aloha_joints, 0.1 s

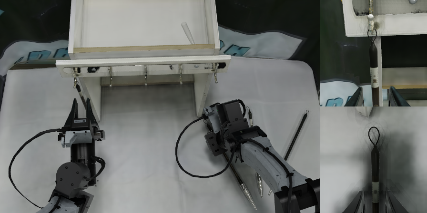R joints 16 114 73 -27 -3 -8, 419 -168 19, 33 16 -93, 43 -90 0, 24. L joints -24 96 36 75 -27 8, 431 189 253, 97 6 23, 7 -100 -3, 28. Camera 79 3 1058, 39 0 -92, -1 -100 0
[-0.426, 1.682, 0.622, 1.317, -0.469, 0.141, 0.28, 0.283, 1.991, 1.270, -0.480, -0.057, -0.148, 0.24]

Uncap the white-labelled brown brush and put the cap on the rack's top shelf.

[-0.423, 1.670, 0.620, 1.307, -0.467, 0.140, 0.29, 0.281, 1.991, 1.247, -0.463, -0.060, -0.141, 0.23]
